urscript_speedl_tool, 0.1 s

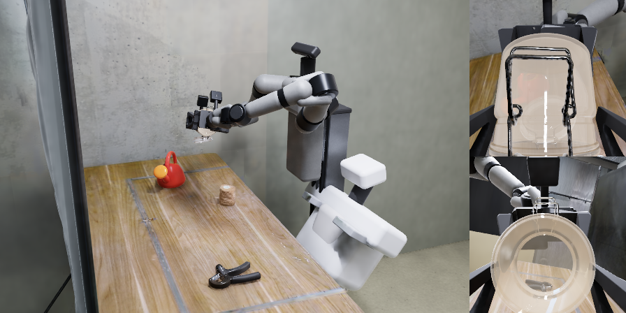R -114 509 1799, 28 -33 -90, -96 -19 -22, 79. L -103 512 1753, -30 42 86, 95 22 22, 88. Camera 845, 0 34 94, 100 0 0

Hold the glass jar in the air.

speedl(in_tool([0.000, 0.000, 0.000, 0.00, 0.00, 0.00]), a=5) # right
rq_move(146) # right
speedl(in_tool([-0.018, 0.001, -0.016, -0.03, 0.12, 0.00]), a=5) # left
rq_move(1) # left
